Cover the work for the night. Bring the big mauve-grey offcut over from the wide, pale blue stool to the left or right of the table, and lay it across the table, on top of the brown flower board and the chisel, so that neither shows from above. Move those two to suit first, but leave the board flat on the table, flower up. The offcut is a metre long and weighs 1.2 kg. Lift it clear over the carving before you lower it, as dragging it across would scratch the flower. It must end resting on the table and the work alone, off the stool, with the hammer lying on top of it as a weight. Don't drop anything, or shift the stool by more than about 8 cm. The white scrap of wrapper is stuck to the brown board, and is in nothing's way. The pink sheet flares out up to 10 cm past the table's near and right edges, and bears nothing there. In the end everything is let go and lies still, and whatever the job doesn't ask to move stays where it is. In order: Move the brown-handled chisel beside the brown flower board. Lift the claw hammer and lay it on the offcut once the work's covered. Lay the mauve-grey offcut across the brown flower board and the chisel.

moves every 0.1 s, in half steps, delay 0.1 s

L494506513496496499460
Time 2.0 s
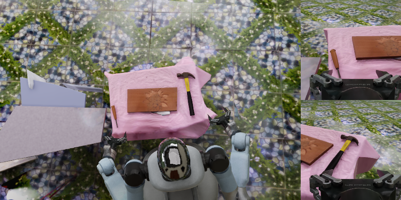C575 R561926339462557573589500546104e580890193 L403931309509560580600497491104e440892171

L489510525492492501460
L479518559486484501461e299426500
L471526584480476500480e185370533
L465562595461470501492e143370621
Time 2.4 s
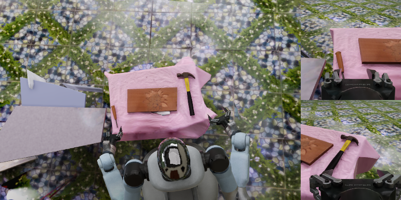C575 R561926339462557573589500546104e580890193 L399930317502562579600496500060e425891175

L456588610449462501500e154388718
L446598610447464503500e215418751
L433600600446466509500e285444756
L427580568457474513500e363450699
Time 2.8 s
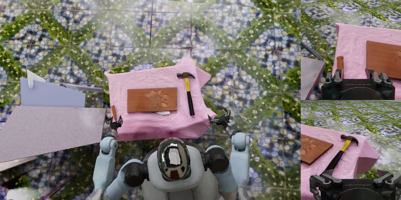C575 R561926339462557573589500546104e580890193 L398936334497570572599491513055e386881191

L433544545477486514500e427460621
L469514523495496507500
L497506504
hold
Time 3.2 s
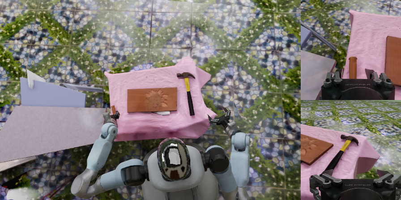C575 R561926339462557573589500546104e580890193 L389947344485581556597500525055e369874217

hold
hold
L498506502
L497512504
L499526508e486482520
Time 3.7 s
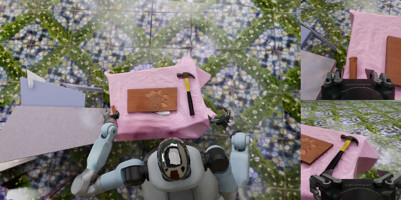C575 R561926339462557573589500546104e580890193 L388947344485581556597500525055e369874217

L498536512e483480525
L494542511
L496542511
L498536510e494500519
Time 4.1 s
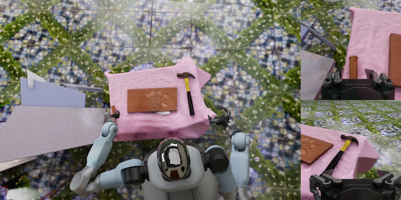C575 R561926339462557573589500546104e580890193 L388953346485581556597500525055e367874221

L497532508e490488521
L495522505
L498516502
L500506502500500500460
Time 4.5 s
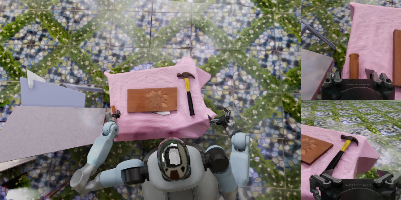C575 R561926339462557573589500546104e580890193 L387960348485582556597500525055e367874224

L500502502500500500460e493488507
L502500502500502500460e493488507
L498500500500502500475
L500500500500500500477
